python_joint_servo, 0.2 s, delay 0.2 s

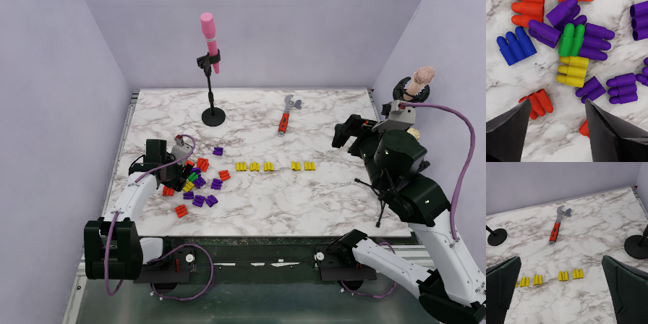R joints 33 45 73 -38 35 17, 242 -251 403, 99 -4 -15, -7 -98 -18, 87. L joints -2 70 42 -32 13 26, 264 275 77, 48 -24 -85, -51 -86 -5, 55. Camera -174 46 947, 51 -1 -86, -1 -100 0
right.servo_j([0.583, 0.792, 1.267, -0.669, 0.612, 0.303])
right.gripper.move(0.087)
left.servo_j([-0.032, 1.225, 0.725, -0.563, 0.233, 0.454])
left.gripper.move(0.055)

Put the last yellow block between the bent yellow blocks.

left.servo_j([-0.077, 1.308, 0.782, -0.605, 0.276, 0.547])
